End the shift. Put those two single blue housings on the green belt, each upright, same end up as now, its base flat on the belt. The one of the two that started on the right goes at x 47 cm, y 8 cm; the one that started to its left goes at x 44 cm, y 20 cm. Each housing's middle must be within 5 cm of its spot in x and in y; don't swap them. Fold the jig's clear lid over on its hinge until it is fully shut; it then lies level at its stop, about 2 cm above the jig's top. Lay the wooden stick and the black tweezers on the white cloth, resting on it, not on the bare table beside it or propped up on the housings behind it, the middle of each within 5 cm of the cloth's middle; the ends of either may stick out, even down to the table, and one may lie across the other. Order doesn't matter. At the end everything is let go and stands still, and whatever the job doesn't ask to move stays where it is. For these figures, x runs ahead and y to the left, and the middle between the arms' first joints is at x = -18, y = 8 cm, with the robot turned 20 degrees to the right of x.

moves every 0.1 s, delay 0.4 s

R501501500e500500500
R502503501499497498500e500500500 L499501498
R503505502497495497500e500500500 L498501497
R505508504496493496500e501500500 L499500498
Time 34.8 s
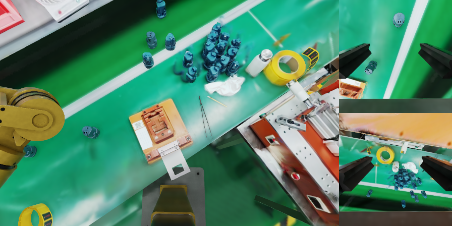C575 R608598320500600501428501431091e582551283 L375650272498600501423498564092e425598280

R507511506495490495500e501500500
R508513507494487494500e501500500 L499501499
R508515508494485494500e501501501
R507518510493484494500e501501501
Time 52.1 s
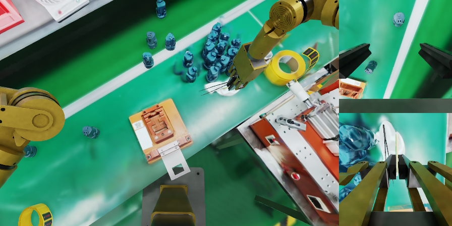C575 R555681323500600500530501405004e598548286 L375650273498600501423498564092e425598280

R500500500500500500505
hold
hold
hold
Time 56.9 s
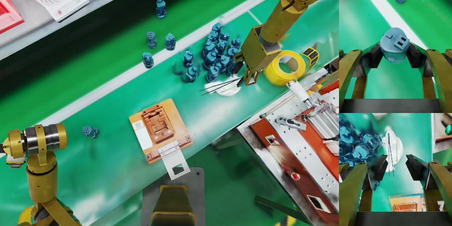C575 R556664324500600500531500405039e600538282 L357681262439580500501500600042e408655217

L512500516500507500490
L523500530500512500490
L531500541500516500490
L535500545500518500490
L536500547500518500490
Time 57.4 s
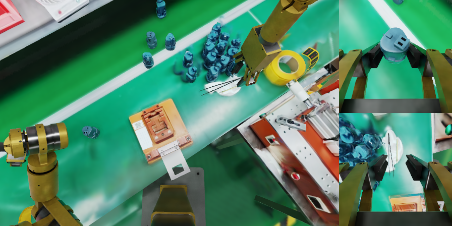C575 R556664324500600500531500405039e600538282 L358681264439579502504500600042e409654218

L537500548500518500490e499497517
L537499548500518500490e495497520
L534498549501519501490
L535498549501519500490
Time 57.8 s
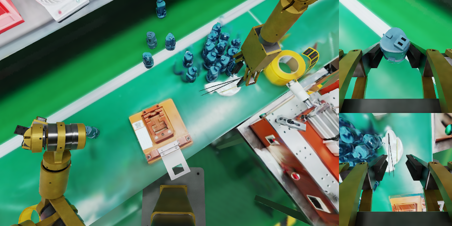C575 R556664324500600500531500405039e600538282 L371681281441579517528500596042e413652220

L535499547500518500490
L536499548500518500490e489495527
L536499548500518500490e485494530
L533497551501518501490
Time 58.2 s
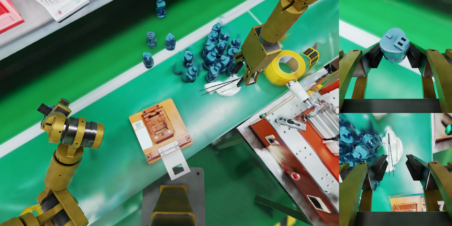C575 R556664324500600500531500405039e600538282 L387681302449579533554500584042e413651227

L531498546501517500490
L528498541501515500490
L520501530501512500490e487494519
L515503522500509500490e484496516
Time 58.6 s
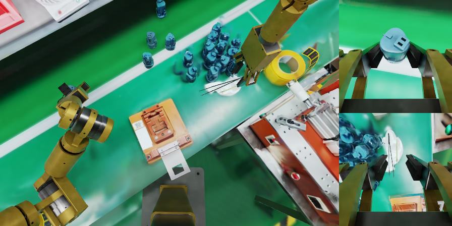C575 R556664324500600500531500405039e600538282 L404681322460580546575500566042e411648237

L506511514500504501490
L502517507
L500518501
L499514499e489502500
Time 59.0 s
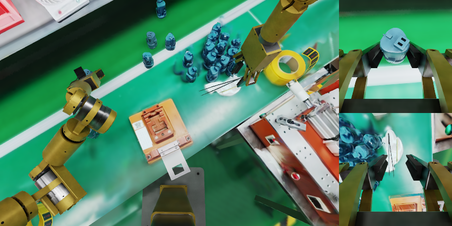C575 R556664324500600500531500405039e600538282 L416682336471579554587499549042e408646244

L499508499500500500520e491501502
L497501501500500501520
L499500500500500500517
hold
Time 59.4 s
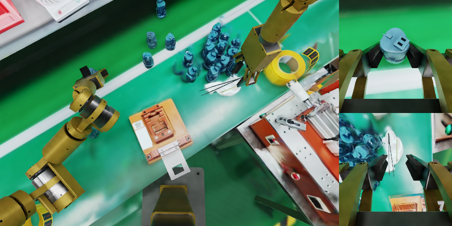C575 R556664324500600500531500405039e600538282 L418688340473579555589499546042e406646245

hold
hold
hold
hold
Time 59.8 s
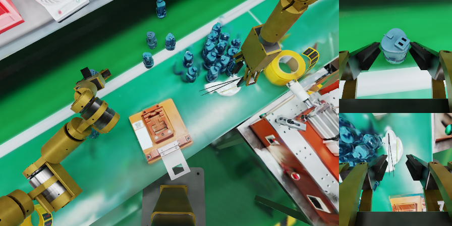C575 R556664324500600500531500405039e600538282 L417689340472579555589499546061e404646245

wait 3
L504491494
L507482488
L514469479
L518458472
L517461464e516492505
L513467459500499499500e515494502
L504479452501497500500
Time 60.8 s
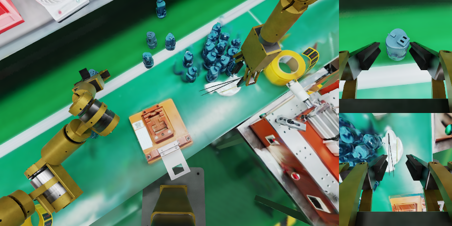C575 R556664324500600500531500405039e600538282 L418684336472579554589500546061e406646245

L500491444501495500500
L499498439500495499500
L498501439499495499500
L497506446499496500506
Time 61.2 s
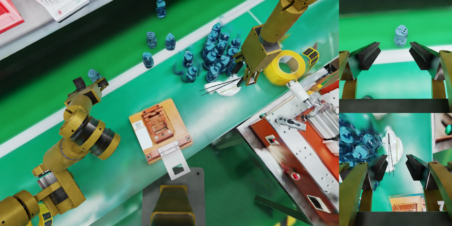C575 R556664324500600500531500405039e600538282 L422669320470579554588500548061e412644244

L498511454499498500506
L498511467499498500507e502509461
L499510478e503506464
L500507486
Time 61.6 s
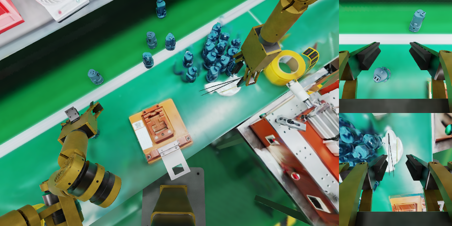C575 R556664324500600500531500405039e600538282 L420667295466578552583500555061e417647233

L500503495
hold
hold
L500511502
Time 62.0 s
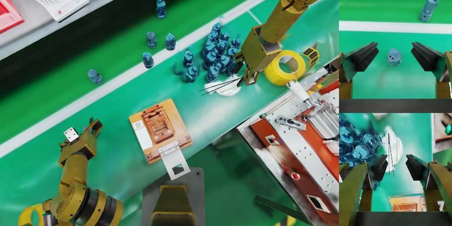C575 R556664324500600500531500405039e600538282 L419671283464579550582500558068e417650220

L499523504
L497531501
L497535499
L496528498
L496521497
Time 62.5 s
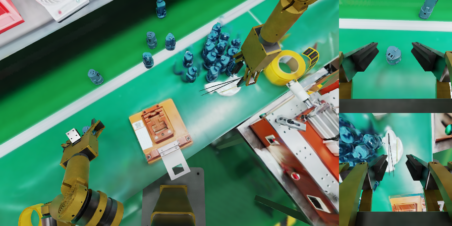C575 R556664324500600500531500405039e600538282 L420674283465579551582499557068e416651217

L498511498500500500460
L498503499500500500460
L500500500500500500468
L500500500500500500483
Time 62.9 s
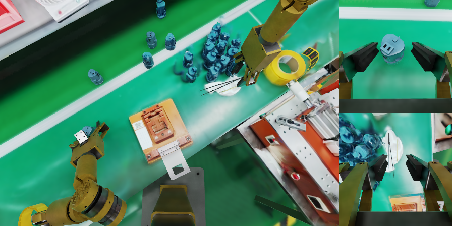C575 R556664324500600500531500405039e600538282 L419686284465579550582499558068e409654211

L500500500500500500483
L500500500500499500483
L500491500
L501483500
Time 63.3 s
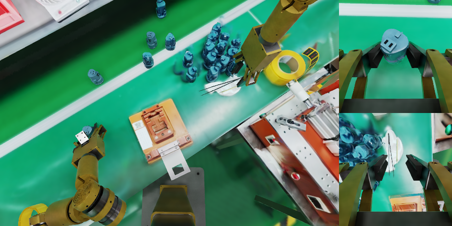C575 R556664324500600500531500405039e600538282 L419688283465579550582500557042e407654209

L502482501
L501484501
L501491501
L502497501
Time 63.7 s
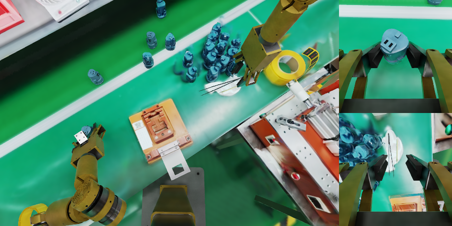C575 R556664324500600500531500405039e600538282 L418686283464579550581500558042e408654210

hold
hold
hold
hold
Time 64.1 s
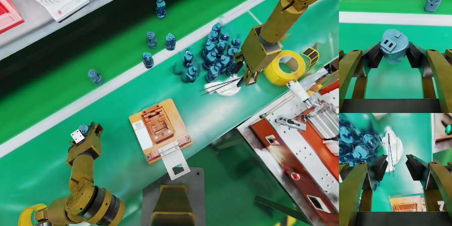C575 R556664324500600500531500405039e600538282 L418680283465579550581500558042e411653213

L503500511500502500490
L506500521
L511499538500503500490
L515499551500505500490
L516498557501505500490
L517498558501506500490
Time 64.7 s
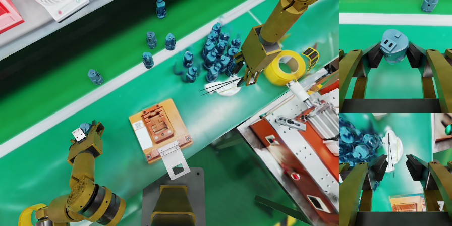C575 R556664324500600500531500405039e600538282 L420680286466579550582500557042e412652216

L517498558501506500490e496486546
L516496559501505500490e494483549
L514496561501505501490
L514496561501505500490
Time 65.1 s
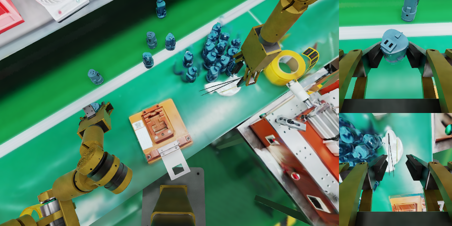C575 R556664324500600500531500405039e600538282 L427681307470579553587500550042e414649229

L515496559501505500490
L515496559501505500490
L513499549501505501490e498476532
L510502540500504501490e497479527
